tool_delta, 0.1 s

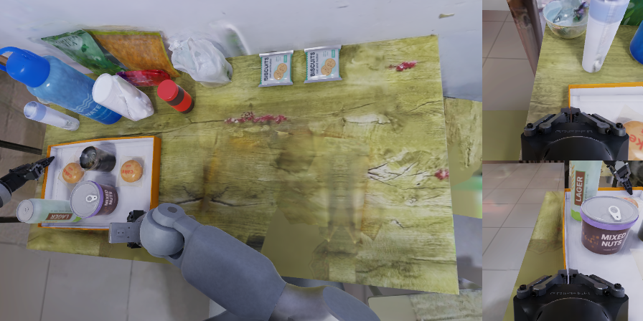R -533 693 -38, -79 62 0, 0 0 100, 3. L -837 694 177, 0 77 64, 100 -1 0, 3. Camera 719, -27 94 18, 96 28 0

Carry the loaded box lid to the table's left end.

R503502501500501500497 L502499502500501500497
